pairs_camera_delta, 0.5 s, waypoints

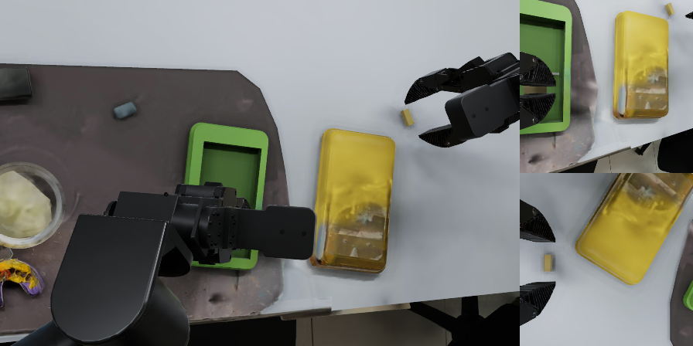R 228 -80 902, -47 13 87, -41 -91 -8, 46. L -26 63 808, 25 8 97, -8 100 -6, 8. Camera 858, 27 -3 -96

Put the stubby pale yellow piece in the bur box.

R: position x=+0 y=+0 z=+0 grip=+1 | L: position x=+6 y=+12 z=+7 rotation rx=-0.3 ry=+0.0 rz=+1.0 grip=-8
